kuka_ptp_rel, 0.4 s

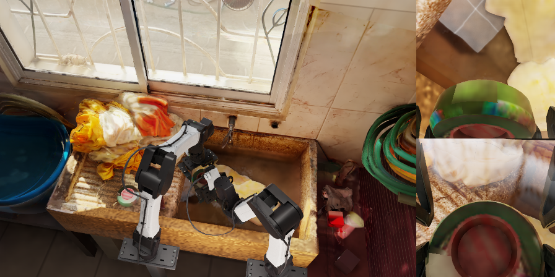R joints 48 99 29 44 4 1, 292 74 241, 66 62 -43, 69 -73 1, 89. L joints -18 112 87 -70 7 -62, 320 100 252, -12 -10 -99, 69 -72 -1, 98. Camera -338 -43 1414, 58 10 -81, 16 -99 0

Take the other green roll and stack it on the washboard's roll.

R: GRIP(65.9)
L: PTP_REL {A1 -0.34, A2 -0.09, A3 0.01, A4 0.44, A5 -0.32, A6 0.14}
L: GRIP(98.2)
